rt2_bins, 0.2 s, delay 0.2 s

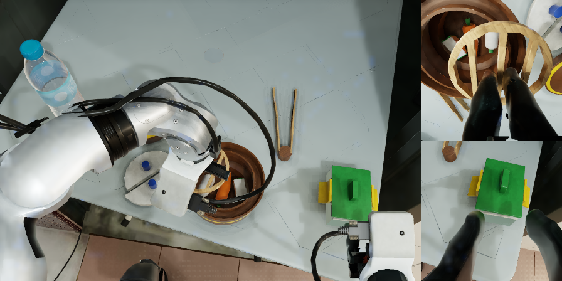R 237 -250 115, 79 -3 -62, 7 -99 14, 34. L 308 8 130, 15 -4 -99, 30 95 1, 4. Camera 88 -32 681, 43 5 -90, 11 -99 0

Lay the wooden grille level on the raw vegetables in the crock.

0 128 128 128 128 128 128 131 127 123 126 128 128 126 255
